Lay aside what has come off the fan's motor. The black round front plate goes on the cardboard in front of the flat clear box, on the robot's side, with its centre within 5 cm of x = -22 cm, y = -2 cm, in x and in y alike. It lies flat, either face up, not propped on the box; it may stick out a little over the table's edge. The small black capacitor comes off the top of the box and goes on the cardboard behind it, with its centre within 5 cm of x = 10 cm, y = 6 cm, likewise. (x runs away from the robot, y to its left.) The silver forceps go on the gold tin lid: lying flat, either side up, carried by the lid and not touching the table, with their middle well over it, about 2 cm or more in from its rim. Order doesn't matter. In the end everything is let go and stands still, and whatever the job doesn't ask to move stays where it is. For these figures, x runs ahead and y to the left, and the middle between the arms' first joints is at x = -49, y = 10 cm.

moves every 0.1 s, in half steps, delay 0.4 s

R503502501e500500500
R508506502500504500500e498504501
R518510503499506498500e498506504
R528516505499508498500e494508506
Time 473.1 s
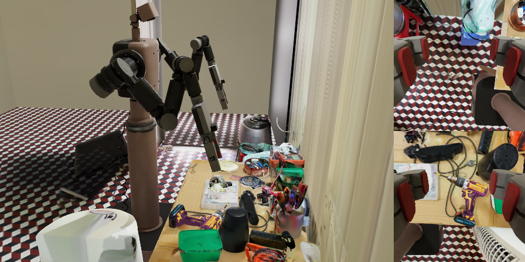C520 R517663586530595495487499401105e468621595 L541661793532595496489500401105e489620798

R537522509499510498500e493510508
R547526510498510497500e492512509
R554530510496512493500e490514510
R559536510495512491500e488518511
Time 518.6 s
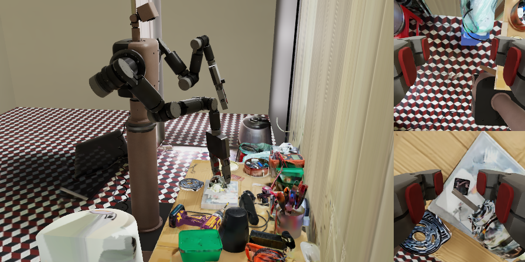C520 R528725666512599507549500413063e469618621 L541661793532595496489500401106e489620798

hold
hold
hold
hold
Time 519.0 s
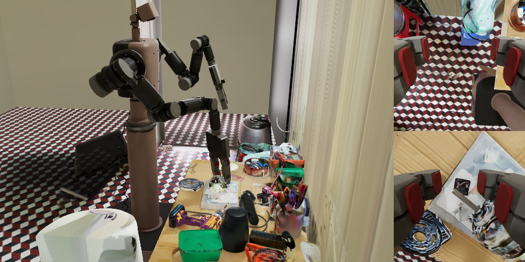C520 R529725666512599507549500413063e469618621 L541661793532595496489500401106e489620798

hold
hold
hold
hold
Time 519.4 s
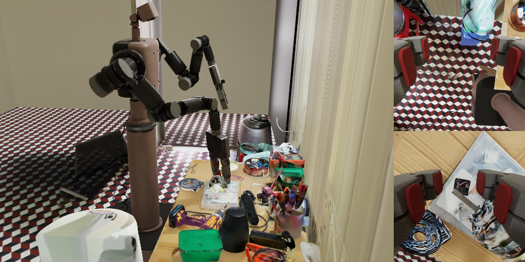C520 R529725666513599507549500413063e469618621 L541661793532595496489500401106e489620798

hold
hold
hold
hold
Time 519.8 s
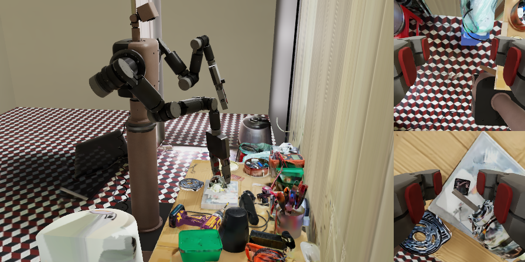C520 R529725666513599507549500413064e469618621 L541661793532595496489500401106e489620798

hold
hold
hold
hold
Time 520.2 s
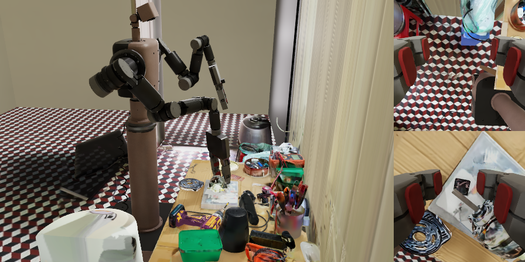C520 R529725666513599507549500413064e469618621 L541661793532595496489500401106e489620798

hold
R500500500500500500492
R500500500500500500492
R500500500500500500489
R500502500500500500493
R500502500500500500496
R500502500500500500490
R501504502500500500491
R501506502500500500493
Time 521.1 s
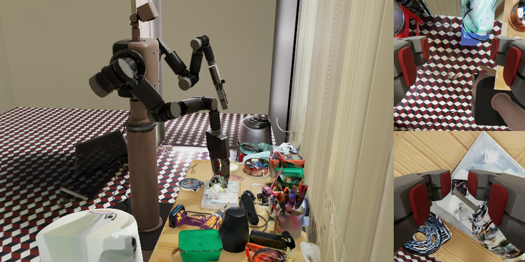C520 R529725666513599507549500413038e469618621 L541661793532595496489500401106e489620798

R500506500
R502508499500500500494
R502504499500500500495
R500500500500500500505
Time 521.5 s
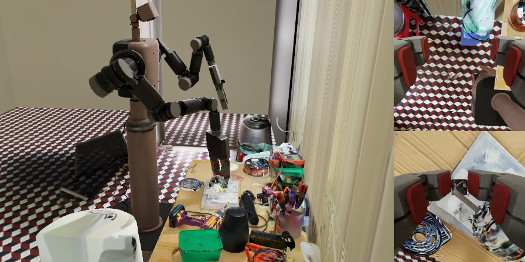C520 R528725666512599507549500413025e469618621 L541661793532595496489500401106e489620798

R500494500
R500490500
R500482500
R500474500
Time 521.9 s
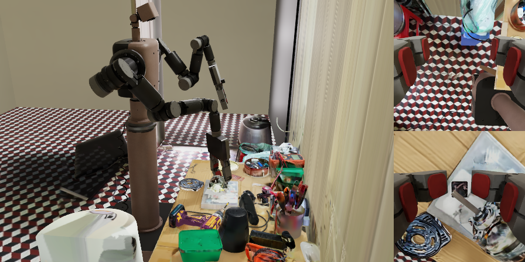C520 R529726666512599507549500413018e469618621 L541661793532595496489500401106e489620798

R500480500
R501480502
R500476500
R503472501
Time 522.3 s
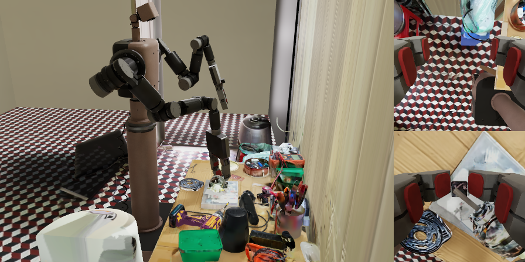C520 R528723666512599507549500413019e469618621 L541661793532595496489500401106e489620798

R502472499
R501482502
R501494502
hold
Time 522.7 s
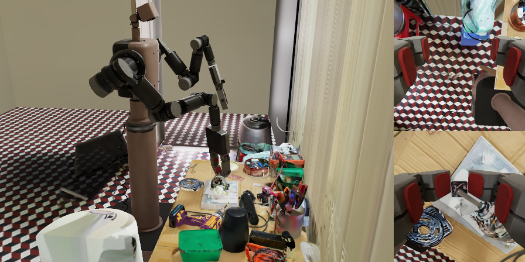C520 R528718666512599507549500413018e470618620 L541661793532595496489500401106e489620798

hold
hold
hold
R513504502501502497500e498502501
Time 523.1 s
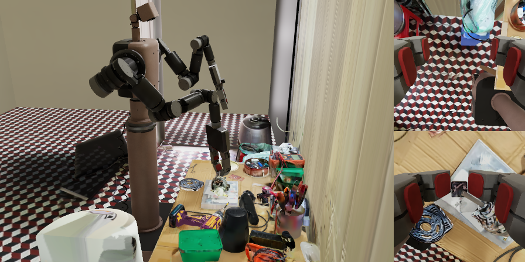C520 R528715666512599507549500413018e470617620 L541661793532595496489500401106e489620798

R540512509506506490500e494510497
R572522514511510480500e486524492
R594526515515510473500e480534489
R605524513516510468500e474536487
R601518511515508466500e471540486
R586514508514504469500e470536487
R568506509512500472500e473530490
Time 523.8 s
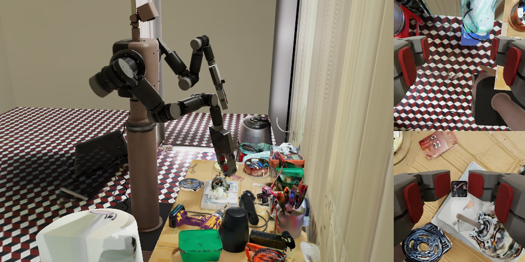C520 R540718669524596513545501411018e468620619 L541661793532595496489500401106e489620798

R545506506507498480500e477524492
R522504506505498488500e486512496
R505502501e494506497
hold
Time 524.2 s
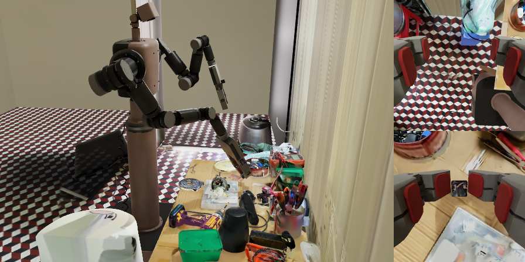C520 R561720672547585522541501409018e463627616 L541661793532595496489500401106e489620798

hold
hold
hold
R500512500
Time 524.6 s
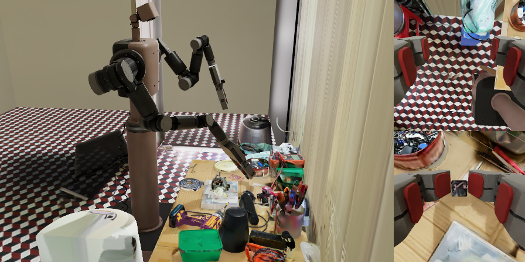C520 R566721673554581525541500409018e460630615 L541661793532595496489500401106e489620798

R500524500499500503500
R499526498
R502522499
R500524500
R501518502
R500512500
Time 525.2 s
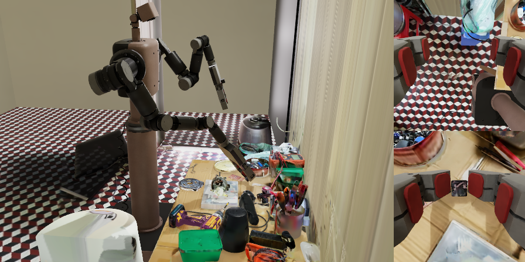C520 R566725673553581524542500409018e460630616 L541661793532595496489500401106e489620798

R500508500
R500508500
R497500499500500500515
R496496500500500500514
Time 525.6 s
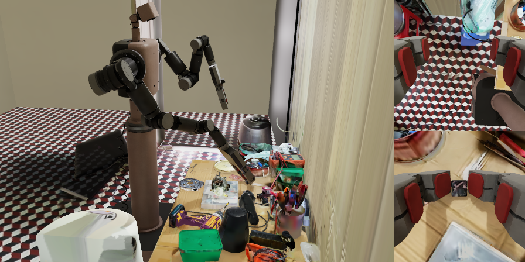C520 R566729673553581524541500409018e461628618 L541661793532595496489500401106e489620798

R497494499500500500516
R496494498500500500520
R496492498500500500514
R497492499500500500512
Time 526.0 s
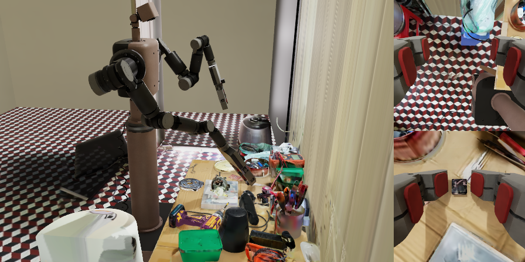C520 R566729673553581524541500409027e461628618 L541661793532595496489500401106e489620798

R497482499500500500508
R496474498500500500507
R497472499
R498484501
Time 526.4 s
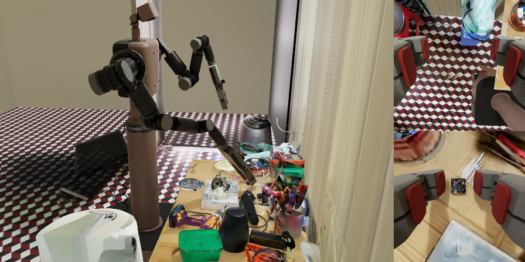C520 R565728672553581524541500409053e460630616 L541661793532595496489500401106e489620798

R497484499500500500526e503500485
R496476498500500500527e503502482
R496474498500500500509
R495474499
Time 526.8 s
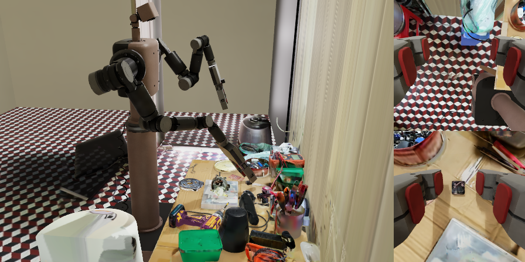C520 R565723672553581524541500409059e459631614 L541661793532595496489500401106e489620798

R495474499
R495480499
R496478498500500500523
R494476497500500500523
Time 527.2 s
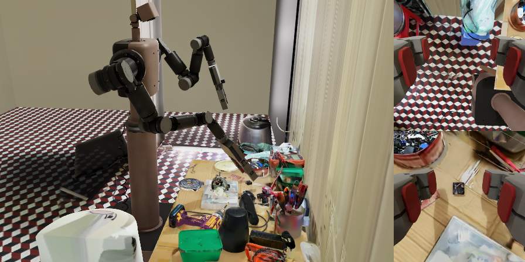C520 R564718672553581524541500409085e460631612 L541661793532595496489500401106e489620798

R494474497500500500507
R494474497
R495472499
R495476499
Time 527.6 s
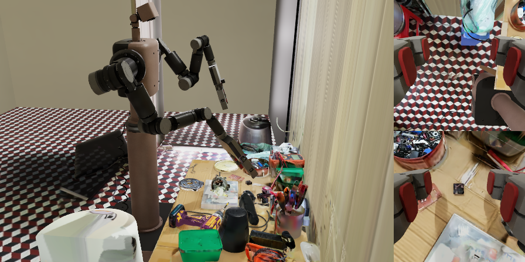C520 R563713671553581524541500409102e459632611 L541661793532595496489500401106e489620798

R497488499
hold
hold
hold
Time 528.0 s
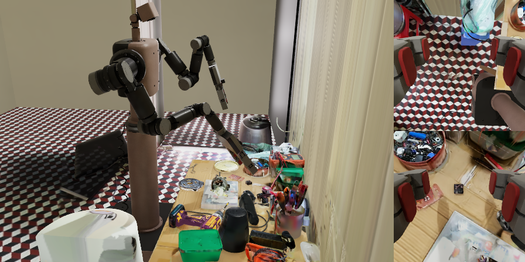C520 R561708670553581524541500409105e459632610 L541661793532595496489500401106e489620798

L499502498e500500500
L497508495501506502500e498504501
L496516489500512504500e496506500
L493524483500518504500e492510502
L490532478501524506500e489514504
L487538473501526509500e488514503
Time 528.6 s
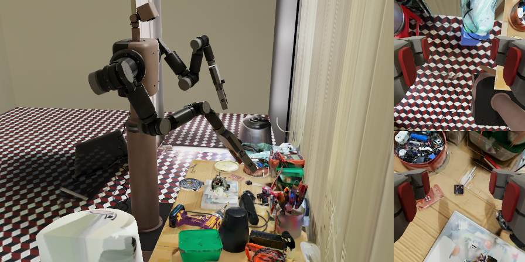C520 R561706670553581524541500409106e459632609 L541662793532595496488500401106e489621798

L482546469499530510500e485518502
L476552463496536509500e481520504
L472556459494538510500e480522505
L465560451493542511500e478522506
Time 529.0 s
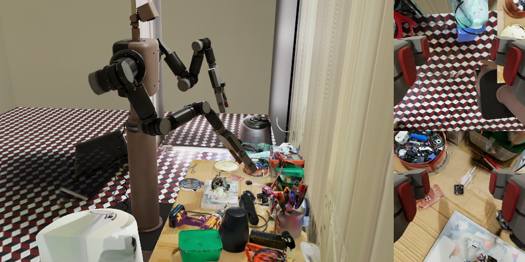C520 R561706670553581524541500409106e459632609 L539667789527596492473500404106e487623798

L459564445488544511500e475524505
L453564442485544511500e472524504
L448564438483544510500e471526505
L443564433479544508500e469526506
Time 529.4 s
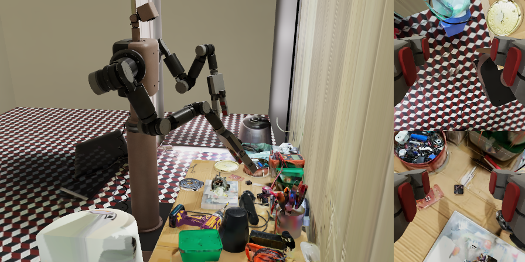C520 R561706670553581524541500409106e459632609 L534678780516597483447494416106e483627799

L437560435476542507500e467526507
L434554430471542505500e466524508
L434548430470538504500e465522507
L433544428468534500500e462522506
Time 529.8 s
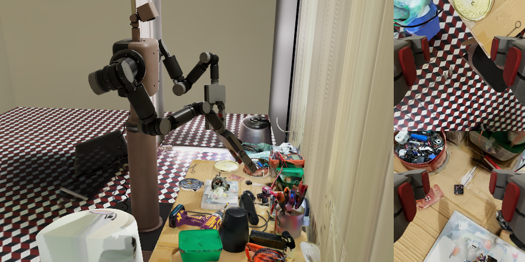C520 R561706670553581524541500409106e459632609 L524692767501595468422481441106e477632800

L436536429467530498500e460522507
L438530429464524498500e460520507
L446522434465520495500e460518507
L448520438464516493500e460518507
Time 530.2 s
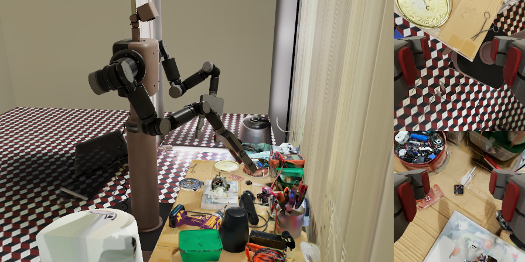C520 R561706670553581524541500409106e459632609 L510703751486586450408470473106e470638802

L454516441464512490500e457516506
L464512449468506488500e460514507
L471510454468502488500e459512505
L478510462472498488500e462510506
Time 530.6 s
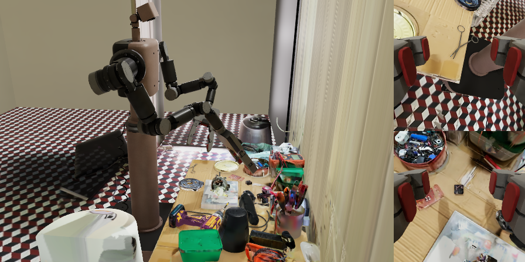C520 R561706670553581524541500409106e459632609 L498709735478570432405470500106e461642803

L485510470477494488500e462510506
L489512474479492487500e462508506
L493514481481490488500e466506506
L497514488484490488500e468504505
